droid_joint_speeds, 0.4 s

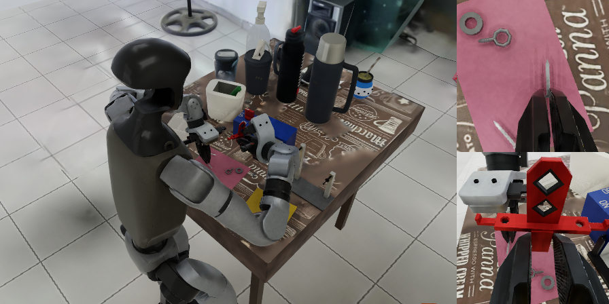R joints -41 -42 21 -13 39 37 58, 253 4 145, -1 94 -34, 99 -2 -10, 14. L joints -32 63 -35 -32 -10 43 -66, 195 90 32, -6 -50 -87, -100 7 2, 2. Camera -240 -574 864, 43 56 -71, 79 -61 0

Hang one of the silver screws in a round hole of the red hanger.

[0.00, 0.00, 0.00, 0.01, 0.00, -0.01, 0.01, 1.00, 0.00, 0.01, 0.01, -0.01, -0.01, 0.01, -0.01, 1.00]
